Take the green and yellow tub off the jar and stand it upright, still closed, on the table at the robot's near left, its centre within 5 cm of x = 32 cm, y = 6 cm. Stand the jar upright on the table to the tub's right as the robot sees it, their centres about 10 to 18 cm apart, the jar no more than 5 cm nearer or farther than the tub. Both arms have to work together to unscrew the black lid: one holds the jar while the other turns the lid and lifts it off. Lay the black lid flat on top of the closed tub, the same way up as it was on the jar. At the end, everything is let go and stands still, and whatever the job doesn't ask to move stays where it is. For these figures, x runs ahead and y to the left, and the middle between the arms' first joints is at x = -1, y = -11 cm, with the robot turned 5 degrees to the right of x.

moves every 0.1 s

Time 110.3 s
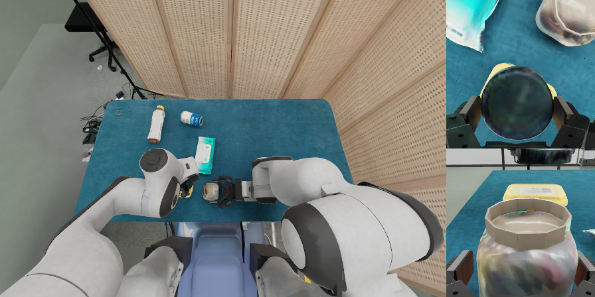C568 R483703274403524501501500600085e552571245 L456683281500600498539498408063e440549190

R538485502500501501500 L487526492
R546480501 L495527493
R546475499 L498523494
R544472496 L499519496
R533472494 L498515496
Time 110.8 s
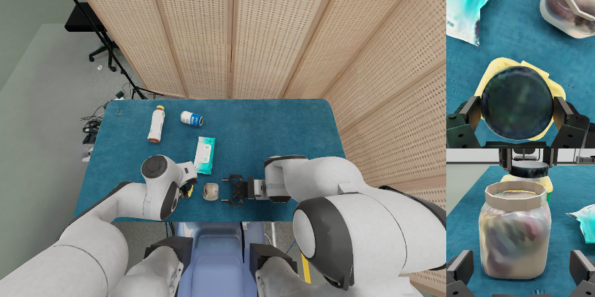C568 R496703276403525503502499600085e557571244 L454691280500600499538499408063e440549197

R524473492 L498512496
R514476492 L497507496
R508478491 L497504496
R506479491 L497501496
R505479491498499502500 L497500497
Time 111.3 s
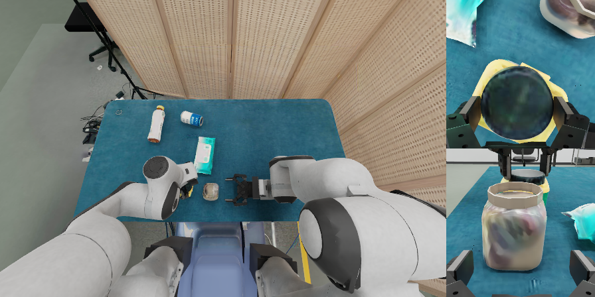C568 R500702276403525503503498600085e559569243 L454693280501600499538499407063e440549201

R506479492 L497500497
R506479492 L497500497
R506481494 L497500497
R505485497 L498500496
R503490500 L498500496
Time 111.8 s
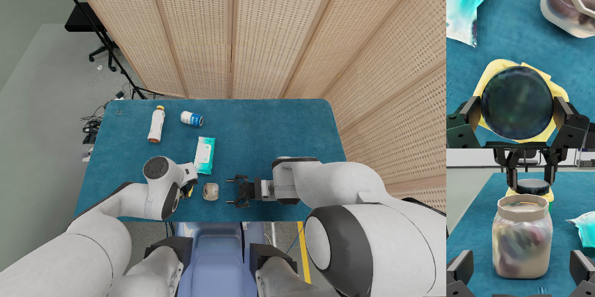C568 R501697274403524502502500600085e559567240 L454694280500600499538499407063e440549201

R501496501 L498500496
L498500496
R499504501 L498500496
R499505500 L498500496
R499505500 L498500496
R499505500 L498500496
R499505500 L498500496
R499504501 L498500496
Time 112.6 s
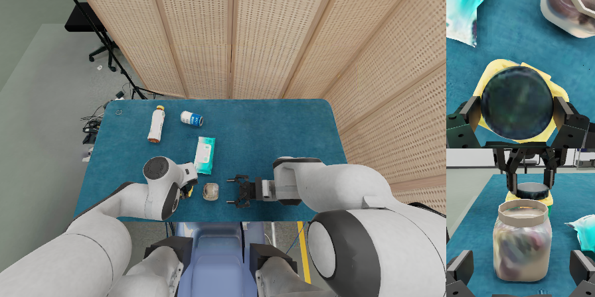C568 R501696274403524502502500600085e560565238 L454694280500600499538499407063e440549201

R499504501 L498500496
R499503502 L498500496
R499502503 L498500496
R499501503 L498500496
R499500503 L498500496
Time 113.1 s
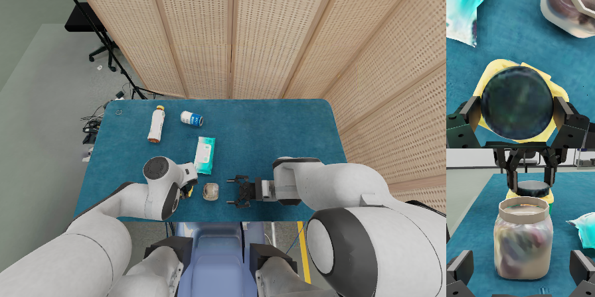C568 R501697274403524502502501600085e560566239 L454694280500600499538499407063e440549201

R499500502 L498500496
L498500496
L498500496
L498500496
L498500496
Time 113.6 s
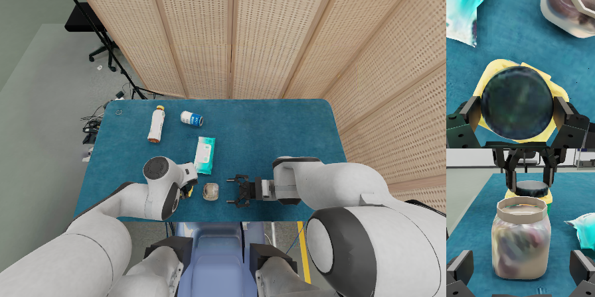C568 R501697274403524502502500600085e560566239 L454694280500600499538499407063e440549201

L499499498499500501521
L500499499499500501521
L500499499499500501521
L500499499499499501516
L500496499
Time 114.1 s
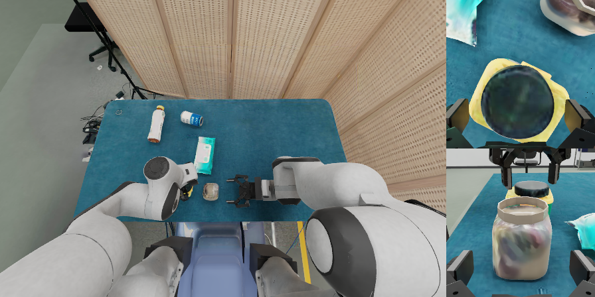C568 R501697274403524502502500600085e559566239 L454694280499600499536500407085e440549200

L501492499
L501483499
L501473499
L501459501
L502448502
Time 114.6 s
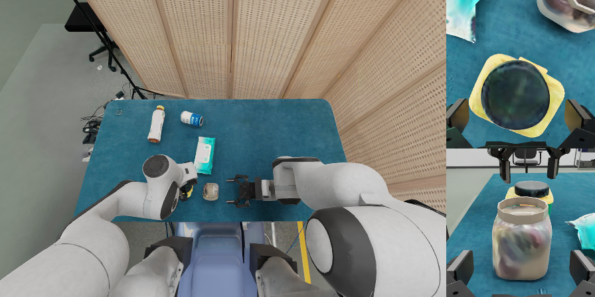C568 R501697274403524502502500600085e559566239 L454690279498600498536498407085e440549196

L503445502
L503447501
L505458499
L506468498501499497500
L508480497500499497500
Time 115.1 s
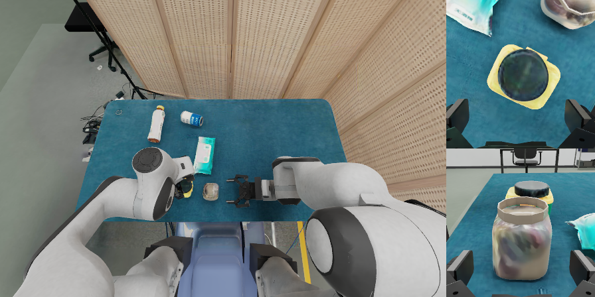C568 R501697274403524502502500600085e559566239 L452676280496600500538501407085e441550181

L509487497499500496500
L510491497499500496500
L510492497499500496500
L510492497499500496500
L510492497499500496500
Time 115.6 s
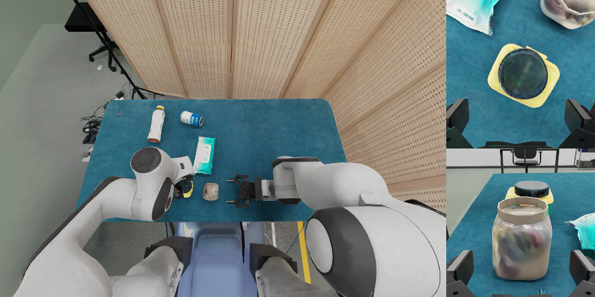C568 R501697274403524502502500600085e559566239 L452675280496600499538501407085e441551180

L509492498499500496500
L508492499499500497500
L505494500
L502497500
hold
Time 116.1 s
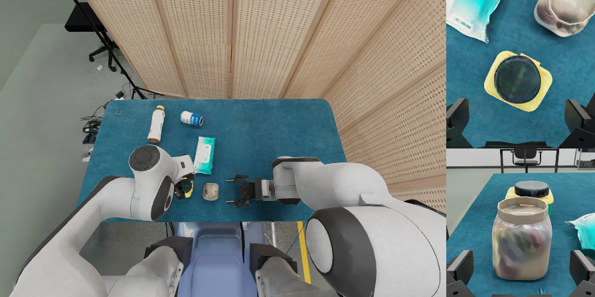C568 R501697274403524502502500600085e559566239 L455673280499600499538499407085e439551179

L499502500
L498502500
L498502500
L498502500
L498502500
L498502500
L498502500
L498502500
L498502500
L499502500
L499502499
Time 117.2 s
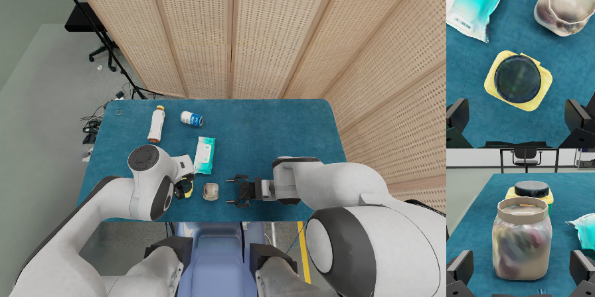C568 R501697274403524502502500600085e559566239 L454673280499600499538499407085e440551178

hold
hold
hold
hold
hold
hold
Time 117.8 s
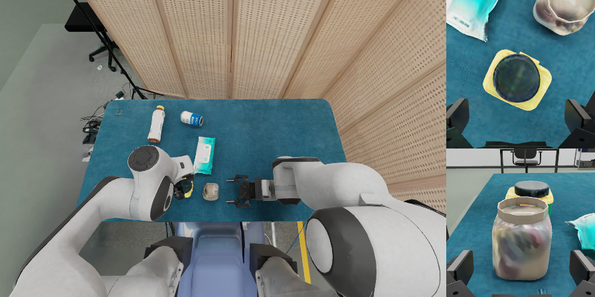C568 R501697274403524502502500600085e559566239 L454673279499600498538499407085e440551178

hold
hold
hold
hold
hold
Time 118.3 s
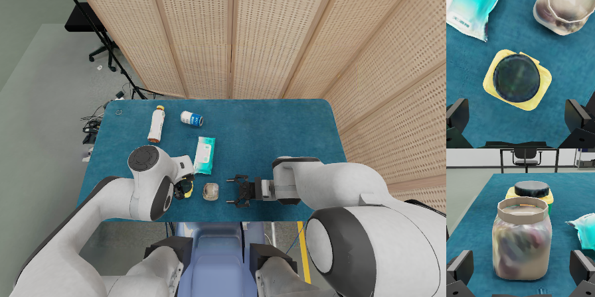C568 R501697274403524502502500600085e559566239 L454673279499600498538499407085e440551178

hold
hold
hold
hold
hold
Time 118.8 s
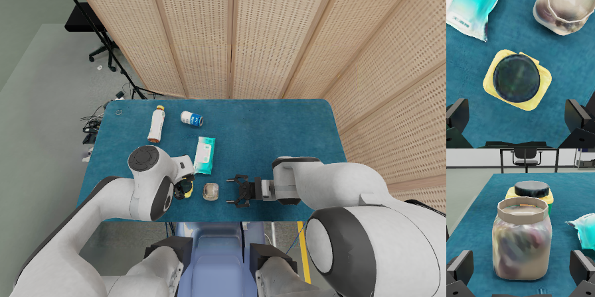C568 R501697274403524502502500600085e559566239 L454673279499600498538499407085e440551178

done
